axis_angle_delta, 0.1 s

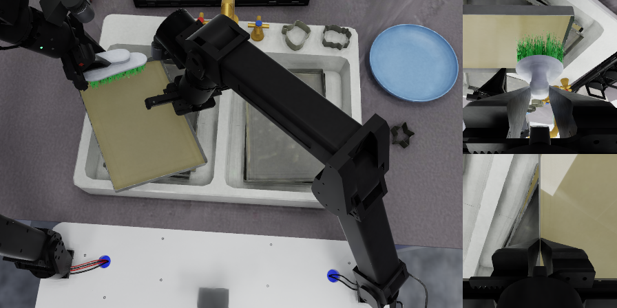R 297 78 120, -1 32 -95, -45 85 29, 2. L 333 211 230, 23 -45 -86, 87 49 -1, 23. Camera -14 -32 816, 31 2 -95, 7 -100 1

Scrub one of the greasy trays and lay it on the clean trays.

right position: 0.1 0.5 0.5; rotation: 0.99 -0.15 0.04 1.5; gripper: 0.0
left position: 0.6 -0.7 -1.3; rotation: -0.90 -0.19 -0.39 1.1; gripper: 0.0
